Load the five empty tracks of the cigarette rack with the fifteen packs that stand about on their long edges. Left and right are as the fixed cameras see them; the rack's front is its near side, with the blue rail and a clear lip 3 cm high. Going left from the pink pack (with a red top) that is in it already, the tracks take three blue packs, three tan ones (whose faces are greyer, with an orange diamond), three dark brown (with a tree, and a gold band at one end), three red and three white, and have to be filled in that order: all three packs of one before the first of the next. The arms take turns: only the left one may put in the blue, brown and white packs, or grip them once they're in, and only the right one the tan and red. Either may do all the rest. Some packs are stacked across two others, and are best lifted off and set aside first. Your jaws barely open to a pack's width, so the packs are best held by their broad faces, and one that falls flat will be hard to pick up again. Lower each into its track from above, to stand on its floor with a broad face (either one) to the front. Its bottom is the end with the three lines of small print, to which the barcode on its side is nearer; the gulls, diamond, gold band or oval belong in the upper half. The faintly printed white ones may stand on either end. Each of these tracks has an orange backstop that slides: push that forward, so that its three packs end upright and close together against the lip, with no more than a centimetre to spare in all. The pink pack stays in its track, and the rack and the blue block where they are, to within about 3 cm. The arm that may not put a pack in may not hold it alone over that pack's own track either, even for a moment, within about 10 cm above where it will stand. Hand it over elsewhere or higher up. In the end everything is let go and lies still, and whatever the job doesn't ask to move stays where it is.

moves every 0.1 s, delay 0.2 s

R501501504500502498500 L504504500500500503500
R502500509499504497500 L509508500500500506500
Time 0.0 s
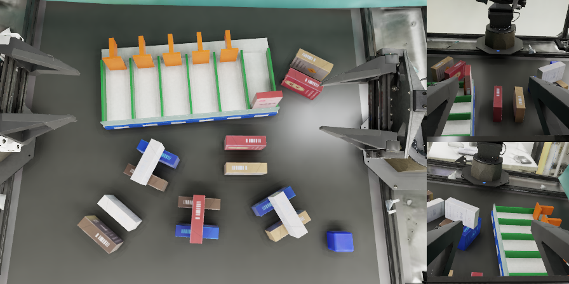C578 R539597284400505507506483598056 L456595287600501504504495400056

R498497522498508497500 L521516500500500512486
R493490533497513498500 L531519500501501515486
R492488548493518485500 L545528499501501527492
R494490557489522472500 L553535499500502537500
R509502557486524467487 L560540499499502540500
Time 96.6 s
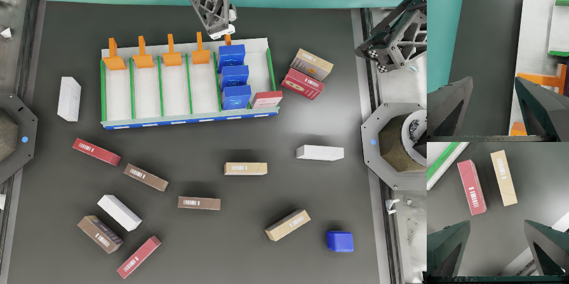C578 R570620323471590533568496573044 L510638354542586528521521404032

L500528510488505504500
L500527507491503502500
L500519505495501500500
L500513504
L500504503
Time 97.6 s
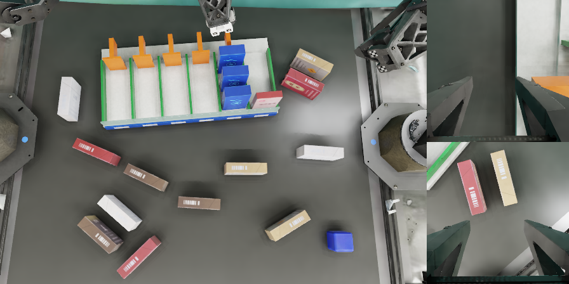C578 R570620323471590533568496573044 L511657358534594505511501401032

L502491474
L504490470
L503490470
L503490470
L503490474
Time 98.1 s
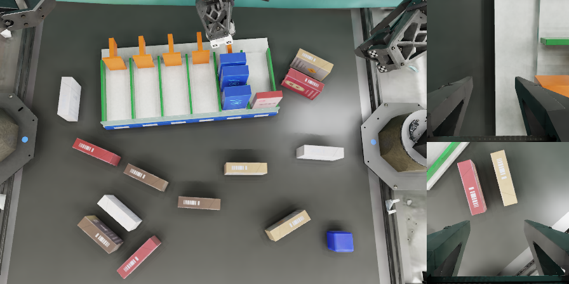C578 R570620323471590533568496573044 L511659351533594505512501401032

L503490475
L502491480
L501490484
L501490489
L500490492
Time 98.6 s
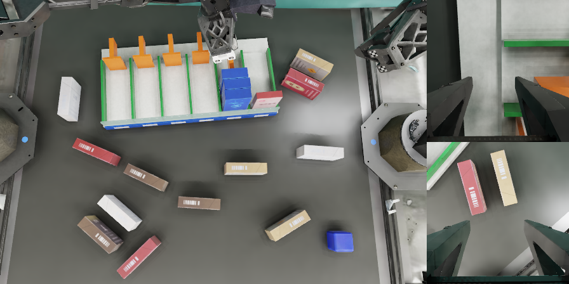C578 R570620323471590533568496573044 L512658343533594505512501401032

L499491494
L500490494
L500491494
L500491494
L500493496
L500496497
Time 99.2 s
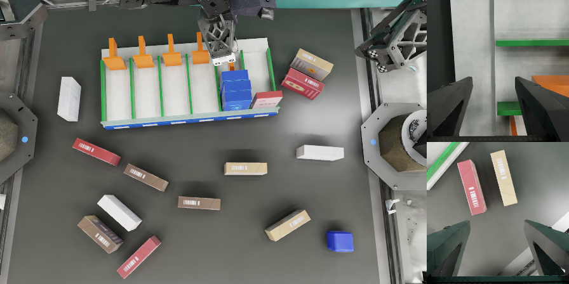C578 R570620323471590533568496573044 L512658342533594505512501401032

L501497498
hold
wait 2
R498503494498497498500 L499494502
R495505487497494496500 L499487505
R489509472492487490500 L495476508500499500500
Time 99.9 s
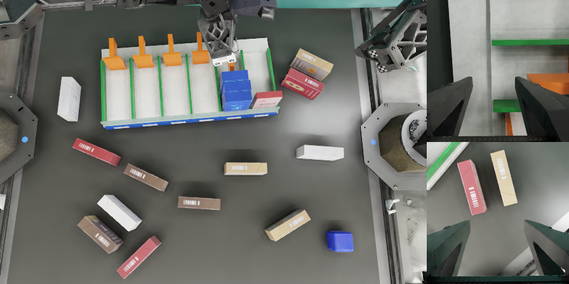C578 R570620323471590533568496573044 L512656340534594505511501401032

R483511459489480486500 L491467511501498500500
R478512449487474480500 L472463511500494502500
R477512443486471476500 L454463508499492504500
R477511441488470472500 L433468505499489505510
R478511441489471470500 L422473502499487506510
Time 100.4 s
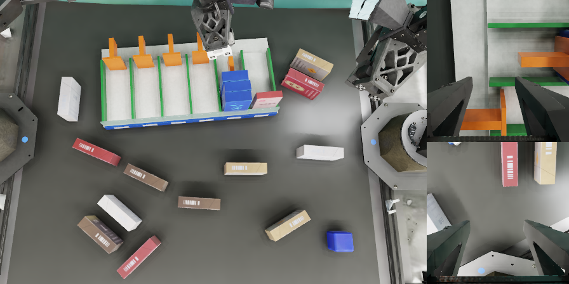C578 R564625308484598513546495589044 L506646339531595504513500401032

R478511441493471468500 L418477497499485505506
R478510441495472468500 L417481495499485504500
R477511437499472468500 L417484494500484503500
R475512435501473467500 L416486493501484501500
R474514431504474469500 L416488493503482499500
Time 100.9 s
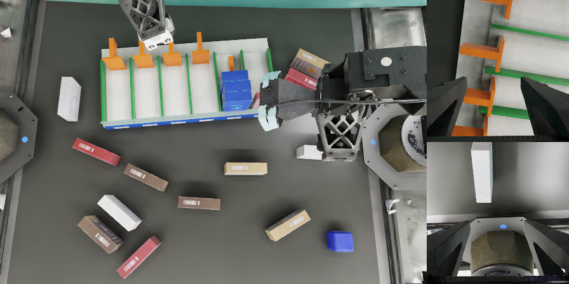C578 R555632281530595503500497600044 L473632335525596508532499405042

R473515429506475471500 L417489492504481497500
R474517430507478476500 L424490493505481495500
R475517432507480481500 L430493494506482494500
R478516440505484487500 L443496497506484494500
R481514448504488491500 L454499499505486495500
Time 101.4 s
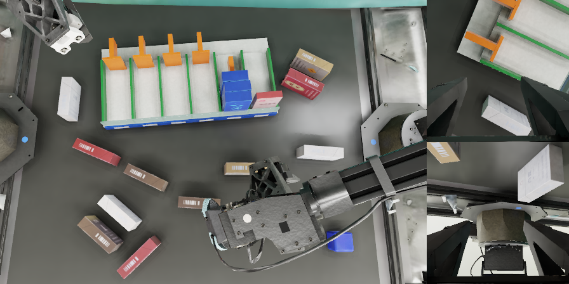C578 R543642251563572528461498592044 L438622328530593521556501417042

R486513461502492495500 L469502502503490498500
R491512471501494498500 L479505503501492500500
R496509485500497500500 L489507504499495502500
R500505493 L495508505499497503500
R500497498 L497509506498498503500
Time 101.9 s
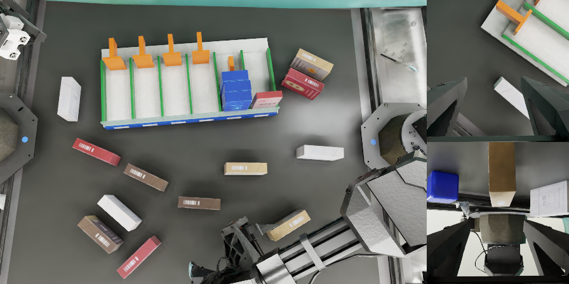C578 R537653233566562543446499584044 L423618325535587533568501426042

R500493498 L498510506498498503500
R501490499 L498509506498498503500
R501490499 L499509506498499504500
R501489499 L499507505498499503500
R501490499 L500504503
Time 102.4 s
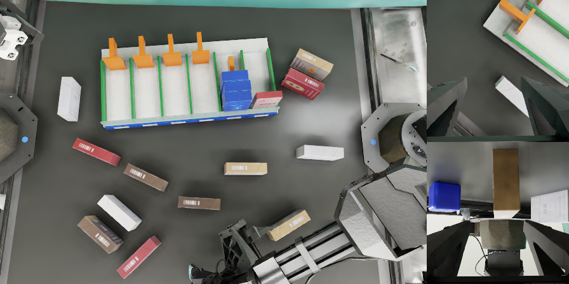C578 R537656232566562543446499584044 L422618325535587534569501427042

R501490499 L500501502
R501491499
R500492499
R500495499
R500497500
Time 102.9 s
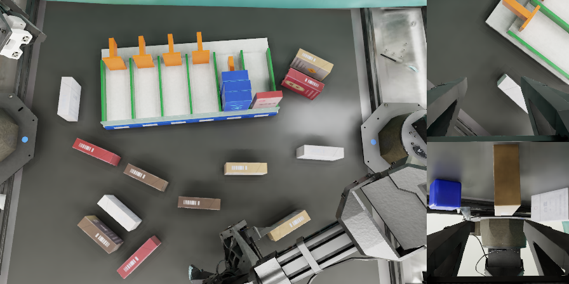C578 R537654232565562543446499584044 L422620326532589533569501428042

hold
hold
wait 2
R499504504500502500500
R497508508500504500500
R498513508500504500500
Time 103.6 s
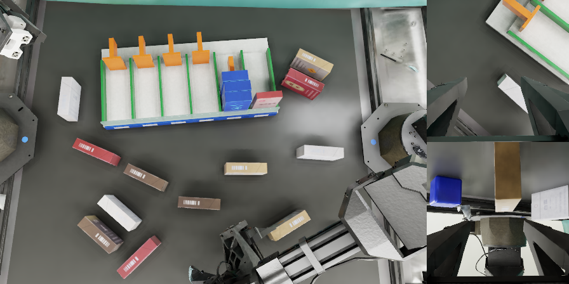C578 R537653231565563543446499584044 L421620326532589533569501428042

R500517507500503500500
R503525507
R505531505
R505529505
R504526505
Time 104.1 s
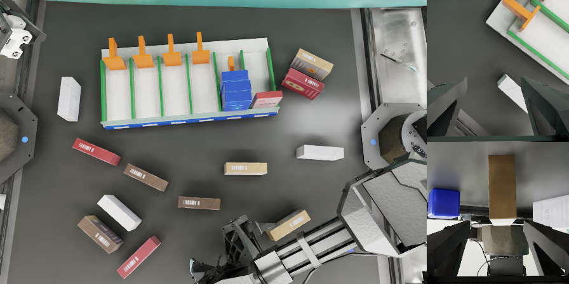C578 R538659233566564541448499586044 L422620326532589533569501428042

R503518504
R502513504
R502510503
R501510503
R501509503
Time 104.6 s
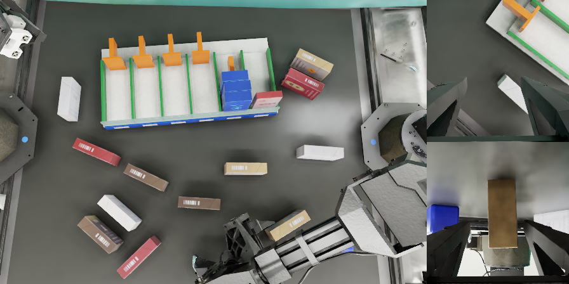C578 R539664234565564540449498586044 L422620326532589533569501428042

R501509503
R500506503
R500504502
R500503501
hold
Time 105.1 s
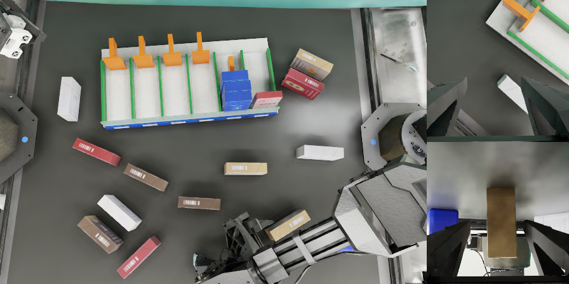C578 R539666234566563540449498586044 L422620326532589533569501428042

hold
hold
hold
R500499500500500500467
R500499500500500500467
R500499500500500500479
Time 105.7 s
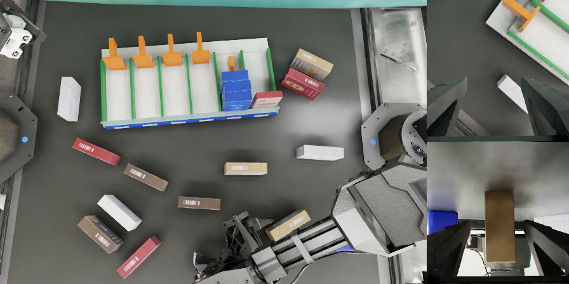C578 R539666234567563540449499586037 L422620326532589533569501428042

R500499500500500500491
R500499500500500500492
R500499500500500500492
R500493500
R500487500
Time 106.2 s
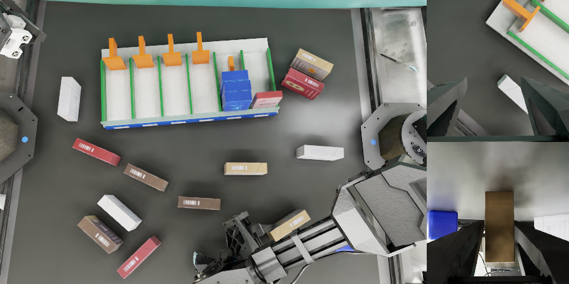C578 R539666234567563540449499586019 L422620326532589533569501428042

R497475503499501501490
R494465505497502503490
R486457517492506509490
R479455529488509514490
R471455543485513520490
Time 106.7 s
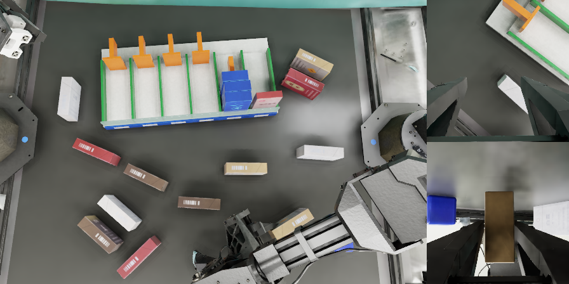C578 R539660236567563539451499587019 L422620326532589533569501428042

R466456551483515525490
R464457555484515529490
R464459556486514531490
R463462555489512532490
R462463556491512533490
